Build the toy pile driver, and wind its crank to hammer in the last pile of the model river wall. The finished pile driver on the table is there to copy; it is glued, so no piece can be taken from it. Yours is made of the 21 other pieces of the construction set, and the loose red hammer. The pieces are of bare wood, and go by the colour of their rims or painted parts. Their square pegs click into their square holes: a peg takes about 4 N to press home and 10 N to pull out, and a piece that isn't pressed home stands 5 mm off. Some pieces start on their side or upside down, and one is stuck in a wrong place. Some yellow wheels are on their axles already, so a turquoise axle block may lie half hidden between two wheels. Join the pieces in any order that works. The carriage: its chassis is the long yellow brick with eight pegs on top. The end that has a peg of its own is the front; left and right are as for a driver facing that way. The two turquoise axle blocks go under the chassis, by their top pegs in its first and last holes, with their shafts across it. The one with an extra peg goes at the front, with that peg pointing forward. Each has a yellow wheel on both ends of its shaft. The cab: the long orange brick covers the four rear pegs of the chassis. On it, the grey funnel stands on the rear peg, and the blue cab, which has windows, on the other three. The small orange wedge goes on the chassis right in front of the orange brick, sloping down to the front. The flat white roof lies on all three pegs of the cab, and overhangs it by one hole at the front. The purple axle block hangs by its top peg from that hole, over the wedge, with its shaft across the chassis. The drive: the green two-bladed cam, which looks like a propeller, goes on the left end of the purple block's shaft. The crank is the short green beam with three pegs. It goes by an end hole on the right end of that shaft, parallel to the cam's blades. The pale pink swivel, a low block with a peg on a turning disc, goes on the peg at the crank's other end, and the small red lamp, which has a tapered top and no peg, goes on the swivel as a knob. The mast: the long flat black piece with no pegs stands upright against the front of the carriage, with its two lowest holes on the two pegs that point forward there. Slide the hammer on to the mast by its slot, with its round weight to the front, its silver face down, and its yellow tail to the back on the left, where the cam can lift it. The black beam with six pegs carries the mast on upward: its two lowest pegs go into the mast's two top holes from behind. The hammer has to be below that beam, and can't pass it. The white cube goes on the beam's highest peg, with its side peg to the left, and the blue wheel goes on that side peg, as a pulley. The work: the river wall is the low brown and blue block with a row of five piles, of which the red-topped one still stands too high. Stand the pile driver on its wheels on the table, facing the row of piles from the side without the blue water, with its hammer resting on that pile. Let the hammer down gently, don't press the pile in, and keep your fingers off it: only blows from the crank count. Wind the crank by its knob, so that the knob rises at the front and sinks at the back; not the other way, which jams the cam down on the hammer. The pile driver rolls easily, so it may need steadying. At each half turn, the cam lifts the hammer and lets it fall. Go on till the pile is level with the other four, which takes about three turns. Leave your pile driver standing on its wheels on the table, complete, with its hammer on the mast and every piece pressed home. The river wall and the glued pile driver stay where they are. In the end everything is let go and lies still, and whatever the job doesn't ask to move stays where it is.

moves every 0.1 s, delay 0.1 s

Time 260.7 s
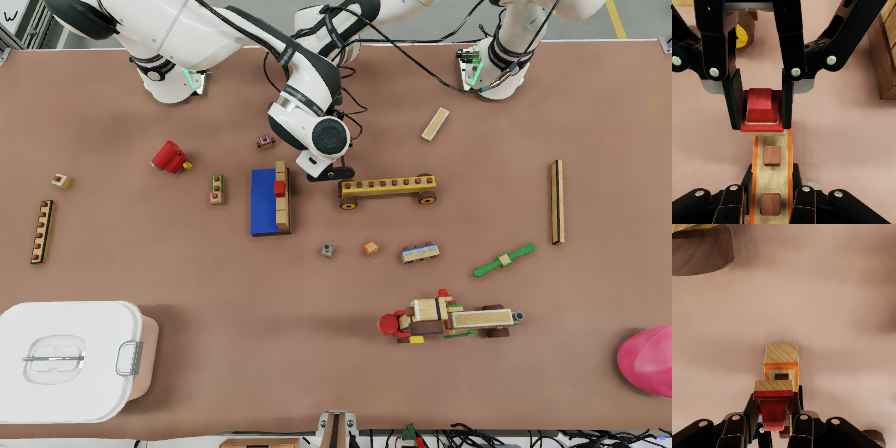C569 R483719399495586550401500489031e393597407 L481730406506584447400501490033e566596421

R495460494
R484455491
R474454490
R462460488 L500497500
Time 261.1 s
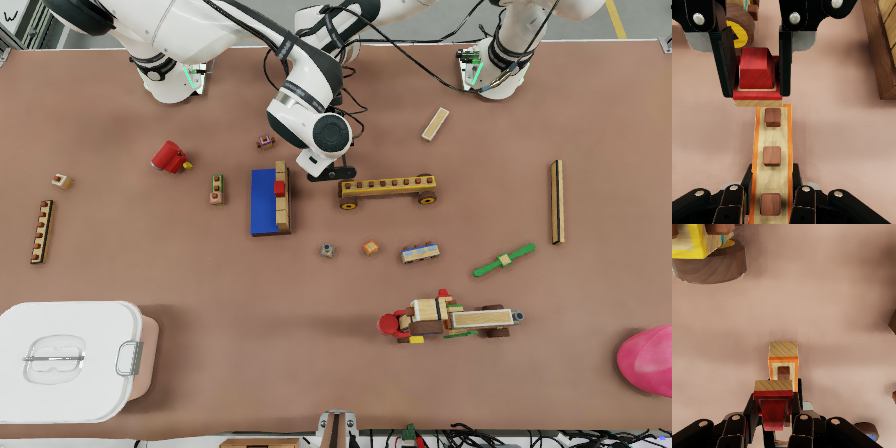C569 R483712395494587549401499489031e392595408 L481730406506584447400501490033e566596421

R453467488503501500490 L500494500
R448474490504501500490 L500492500
R445480493504501500490 L500487500
R445482495504501500490 L500483500
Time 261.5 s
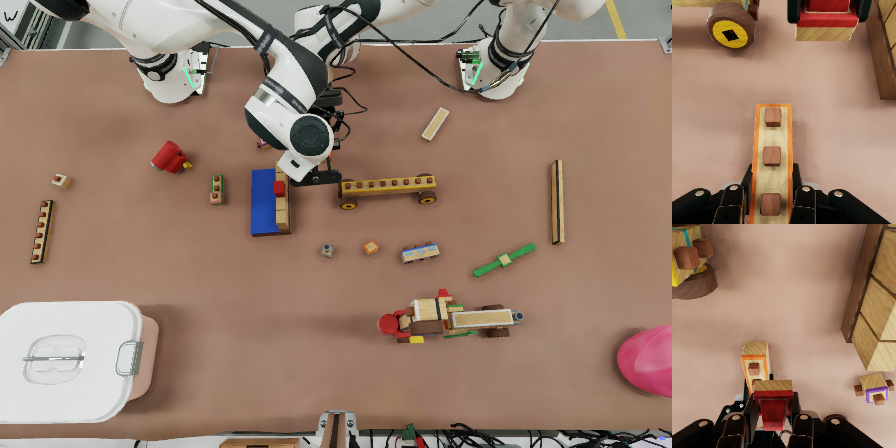C569 R473705387494587549401500489031e386589409 L481730406506585447400501490033e566596421

R445484496503501501490 L500479500
R456485501503501501490 L501478499
R456485500503501501490 L502473498499502500490
R455486499503501500490 L504468497499503500490
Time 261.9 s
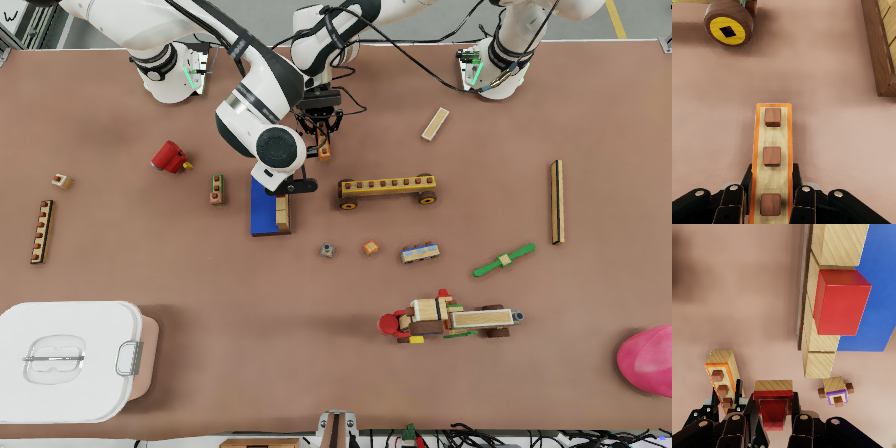C569 R460704382494587549401500489031e380585410 L480729407506586449400501491033e567595421

R450486497503500500490 L505464496499504500490
R456487499503501500490 L507466496498503500490
R455488498503501501490 L511466495499505499490
R454489498503501501490 L515467495499507499490
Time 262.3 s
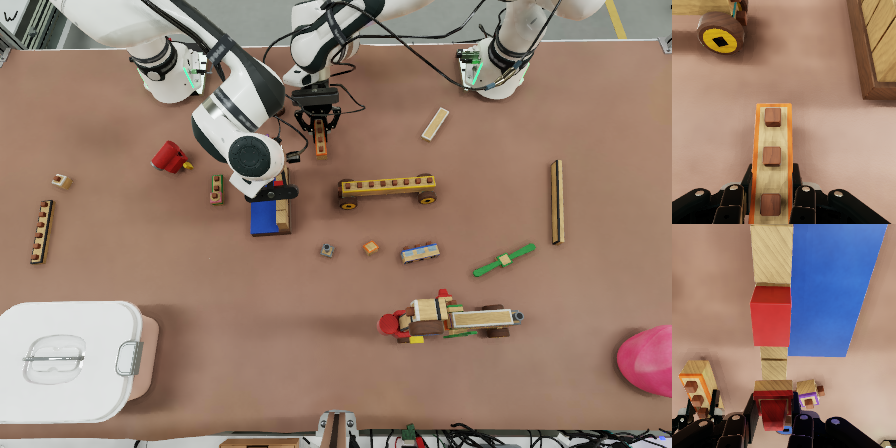C569 R449703377494586550401500489031e375582412 L478725406504586450400501494032e569593422

R450489496 L517466495500509499490
R457489499 L518468495499507499490
R456490498 L520468494499507499490
R454491498 L521469494499508498490
